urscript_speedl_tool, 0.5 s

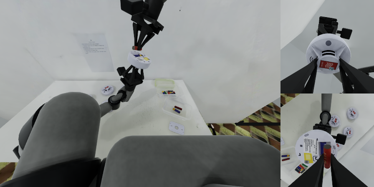R -10 111 360, -40 91 -11, -74 -25 63, 12. L -15 183 344, 35 -94 1, -68 -26 -68, 43. Base. Camera 494, -1 72 70, 100 1 0

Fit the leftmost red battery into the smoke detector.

speedl(in_tool([0.000, -0.002, 0.012, 0.00, 0.00, 0.00]), a=5) # right
rq_move(255) # right
speedl(in_tool([0.000, 0.000, 0.000, 0.00, 0.00, 0.00]), a=5) # left
rq_move(255) # left
set_base([0.000, 0.000, 0.000])
